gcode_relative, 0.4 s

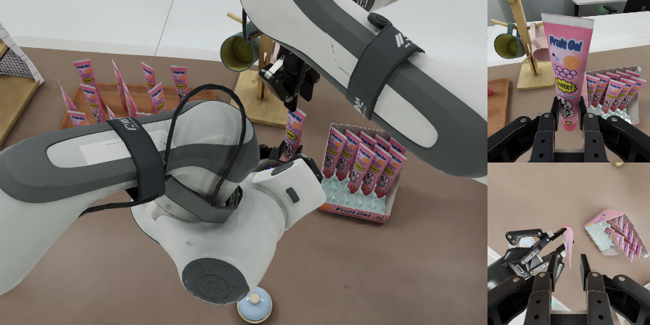R 461 -20 370, 0 -1 -100, 72 -69 1, 30. L 451 -19 250, 86 -21 -46, -25 -97 -1, 26. Camera 2 2 851, 57 7 -82, 12 -99 -1

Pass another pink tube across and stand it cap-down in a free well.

T1 G91 G1 X0.2 Y-0.8 Z0.3 A0.0 B0.0 C0.0 S30.3
T2 G91 G1 X0.0 Y0.1 Z-0.3 A0.0 B0.0 C0.0 S0.4
